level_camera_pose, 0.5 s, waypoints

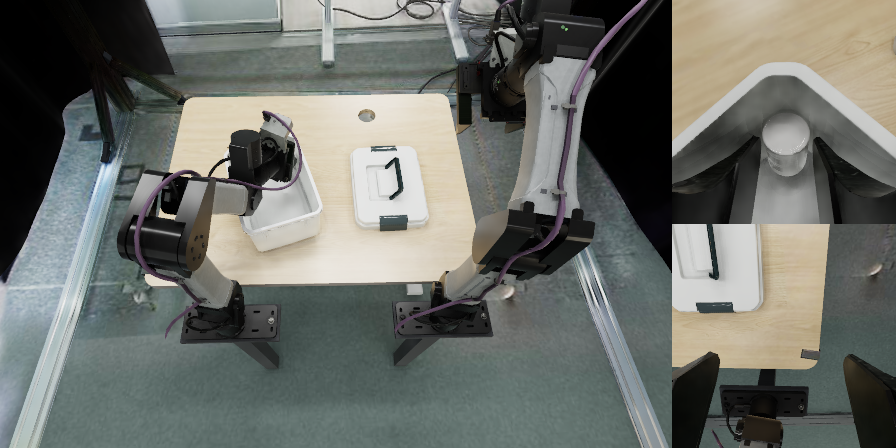R 272 531 486, -2 88 47, 100 1 2, 87. L -122 754 586, 39 38 84, 90 4 -43, 36. Camera 838, 0 88 47, 100 0 0
R568633371498588547600501502087 L470689396539538584590504457036

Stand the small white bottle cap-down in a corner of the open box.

L467673389538522590591509459060
